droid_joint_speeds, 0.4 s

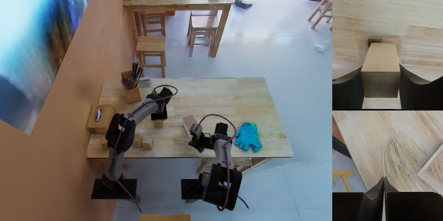R joints -18 69 33 -44 -58 -73, 212 -165 82, 35 78 -51, 89 -45 -9, 0. L joints -32 122 98 -52 -12 -36, 378 10 58, 31 6 -95, 10 -99 -3, 42. Camera -126 -45 990, 52 1 -86, 0 -100 -1

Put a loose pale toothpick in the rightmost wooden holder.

[0.35, -0.04, 0.55, -0.45, 0.62, 0.97, 1.00, -0.28, -0.46, -0.63, 0.19, 0.01, 0.05, 0.70]
